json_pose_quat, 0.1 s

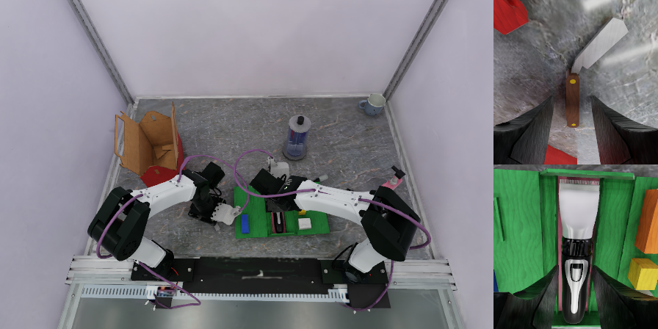R 207 -70 62, 46 3 -89, 7 -100 0, 37. L 193 190 15, -7 -11 -99, -93 38 2, 41. Camera -153 -5 970, 50 4 -87, 2 -100 -4
{"right": {"position": [0.207, -0.070, 0.062], "rotation": [0.007, -0.971, -0.037, -0.237], "gripper": 0.037}, "left": {"position": [0.193, 0.190, 0.015], "rotation": [0.060, 0.557, -0.828, 0.029], "gripper": 0.041}}

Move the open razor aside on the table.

{"right": {"position": [0.206, -0.069, 0.061], "rotation": [0.008, -0.971, -0.037, -0.236], "gripper": 0.055}, "left": {"gripper": 0.030}}
